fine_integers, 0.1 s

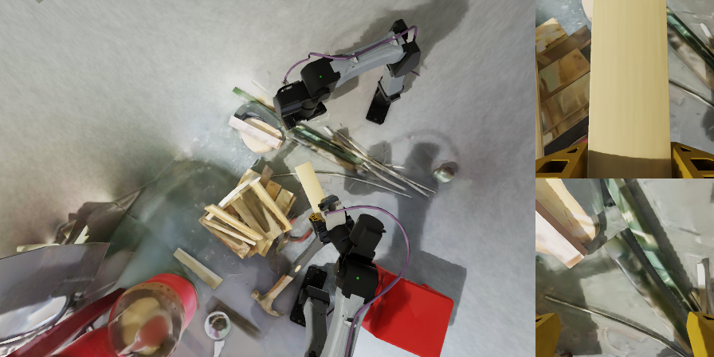R 264 -132 170, 4 2 -100, -64 -77 -4, 78. L 96 131 225, 50 -47 -73, -68 -73 1, 45. Camera 233 219 1007, 6 -15 -99, -92 -39 0
26371,-13200,17036,-29253,10533,-441,7844,9567,13072,22495,25071,-9739,9845,4514

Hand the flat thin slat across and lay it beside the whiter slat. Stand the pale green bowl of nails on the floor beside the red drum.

26352,-13643,17942,-28790,11277,-341,7954,11560,20791,23212,25448,-9671,10816,0
